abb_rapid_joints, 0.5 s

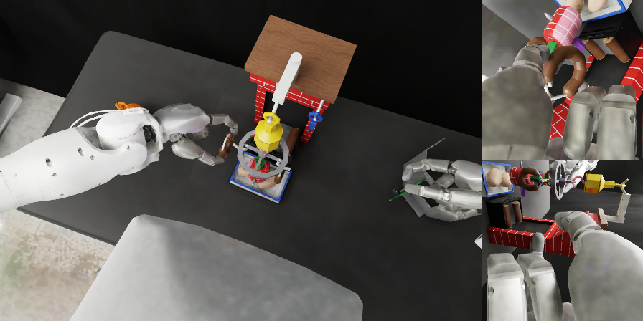R joints 126 -64 -58 83 -22 29 13, 438 -264 268, -26 90 -35, -72 6 69, 27, tips -46 -80 195, -44 -112 195, -22 -77 96, -3 -81 91, 17 -87 82. L joints 57 -55 16 93 -91 -2 2, 443 103 170, -7 -64 -76, 99 -11 0, 56, tips -48 71 198, -49 140 197, -17 82 97, 2 84 90, 22 86 82. Camera 197 -12 875, 30 9 -95, 28 -96 0
T_ROB_R: MoveAbsJ [126.4,-63.9,-58.0,83.2,-22.0,28.9,12.7], vmax, fine, tool0;
T_ROB_R: g_MoveTo 27.4;
T_ROB_R: Set_thumb [-46.2,-79.9,195.4];
T_ROB_R: Set_index [-43.7,-112.2,194.6];
T_ROB_R: Set_middle [-22.4,-77.5,96.0];
T_ROB_R: Set_ring [-3.2,-81.5,91.0];
T_ROB_R: Set_little [16.6,-86.7,82.2];
T_ROB_L: MoveAbsJ [56.9,-55.0,15.9,93.5,-90.6,-2.5,2.2], vmax, fine, tool0;
T_ROB_L: g_MoveTo 56.2;
T_ROB_L: Set_thumb [-48.2,71.3,197.6];
T_ROB_L: Set_index [-48.9,140.0,197.4];
T_ROB_L: Set_middle [-16.6,81.8,97.3];
T_ROB_L: Set_ring [1.8,83.6,90.2];
T_ROB_L: Set_little [22.1,85.8,82.1];

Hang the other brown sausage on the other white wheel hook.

T_ROB_R: MoveAbsJ [126.3,-63.9,-58.0,83.1,-22.0,29.0,12.8], vmax, fine, tool0;
T_ROB_R: g_MoveTo 30.0;
T_ROB_R: Set_thumb [-45.9,-80.6,195.1];
T_ROB_R: Set_index [-43.4,-111.6,194.4];
T_ROB_R: Set_middle [-22.4,-77.6,95.9];
T_ROB_R: Set_little [16.5,-86.8,82.1];
T_ROB_L: MoveAbsJ [57.2,-53.3,15.6,93.9,-91.0,-2.5,0.0], vmax, fine, tool0;
T_ROB_L: g_MoveTo 12.9;
T_ROB_L: Set_thumb [-48.4,70.7,197.6];
T_ROB_L: Set_index [-48.5,139.2,197.4];
